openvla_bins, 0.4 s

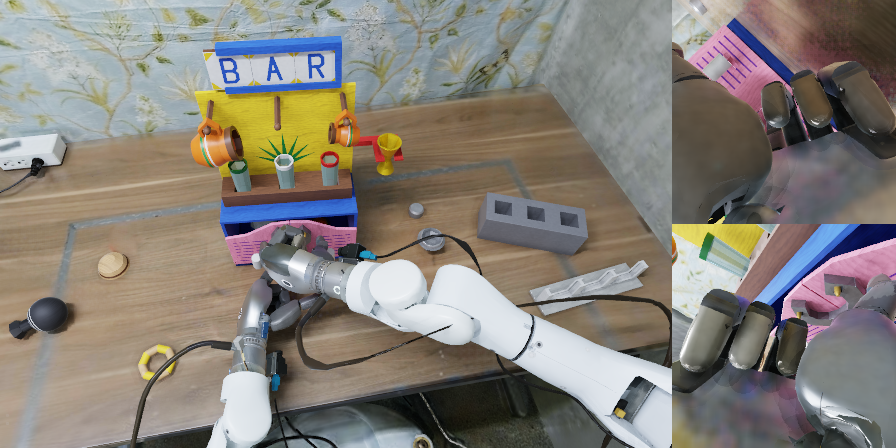R -77 23 794, -9 -64 76, 100 -8 5, 87, tips -67 -111 235, -68 -219 235, -22 -139 139, -2 -145 133, 13 -153 127. L -49 111 824, 79 -19 58, -59 -46 66, 92, tips -65 120 217, -69 230 217, -21 150 135, -3 156 125, 14 163 110. Camera 793, 0 -58 -82

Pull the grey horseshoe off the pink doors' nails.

128 123 133 128 128 128 242 128 128 128 128 128 128 128 128 128 128 128 128 128 128 128 127 123 131 128 128 128 253 128 128 128 128 128 128 128 128 128 128 128 128 128 128 128
